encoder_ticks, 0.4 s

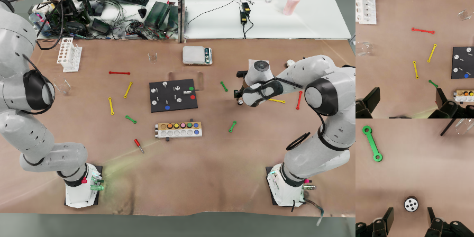R joints 11 11 8 -145 -10 161 27, 455 -353 63, 12 1 -99, 5 -100 0, 57. L joints 4 5 -8 -83 -2 85 -8, 562 490 477, -6 -7 -100, 9 -99 7, 87. Camera -300 28 1286, 45 0 -89, 0 -100 0
2175,2171,2140,398,1932,3884,2353,57,2090,2100,1962,1099,2021,3010,1952,87

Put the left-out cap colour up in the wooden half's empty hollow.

2183,2172,2134,394,1917,3898,2376,57,2090,2100,1962,1099,2021,3010,1952,88
